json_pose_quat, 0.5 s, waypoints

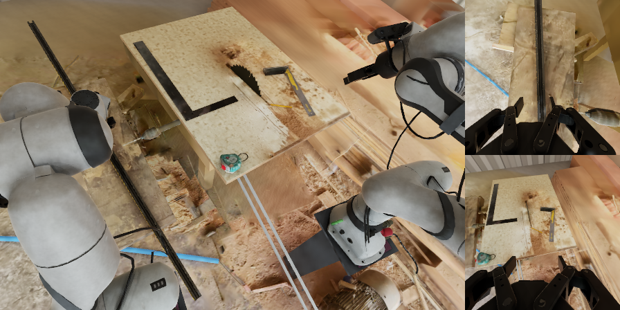R 354 -442 403, 49 -1 -87, 1 -100 2, 88. L 661 386 40, 37 9 -92, 22 -98 -1, 61. Camera -75 253 992, 43 -30 -85, -39 -91 12
{"right": {"position": [0.354, -0.442, 0.403], "rotation": [0.009, 0.967, 0.005, 0.253], "gripper": 0.088}, "left": {"position": [0.661, 0.386, 0.040], "rotation": [0.026, -0.975, -0.108, -0.192], "gripper": 0.061}}

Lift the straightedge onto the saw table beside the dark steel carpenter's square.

{"left": {"position": [0.685, 0.383, 0.022], "rotation": [0.035, -0.974, -0.121, -0.190], "gripper": 0.062}}
